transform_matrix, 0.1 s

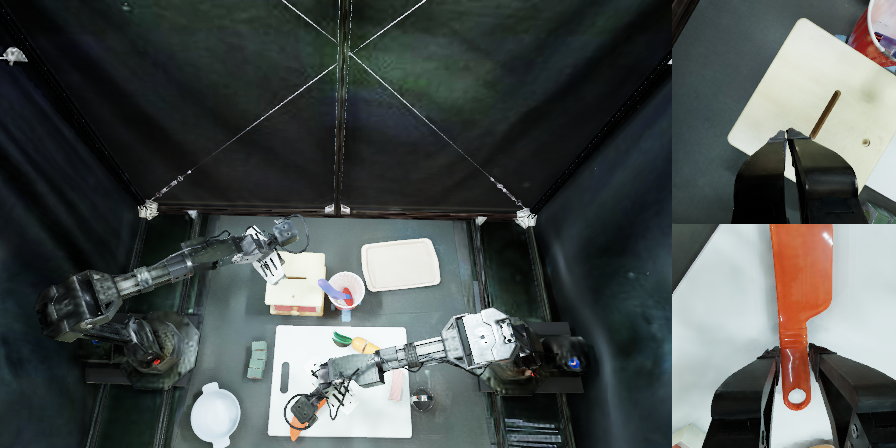R -102 11 37, -13 8 -99, 71 71 -3, 21. L 207 146 162, 25 -40 -88, -85 -53 0, 0. Camera -208 9 1232, 44 -1 -90, 2 -100 1
right matrix: -0.695 0.708 -0.125 -0.102 0.705 0.705 0.079 0.011 0.145 -0.033 -0.989 0.037; gripper: 0.021
left matrix: 0.473 -0.845 0.249 0.207 -0.745 -0.534 -0.399 0.146 0.470 0.004 -0.882 0.162; gripper: 0.000

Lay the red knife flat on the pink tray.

right matrix: -0.675 0.726 -0.132 -0.079 0.719 0.687 0.102 -0.008 0.165 -0.026 -0.986 0.083; gripper: 0.000
left matrix: 0.473 -0.845 0.249 0.207 -0.746 -0.534 -0.398 0.146 0.470 0.003 -0.883 0.162
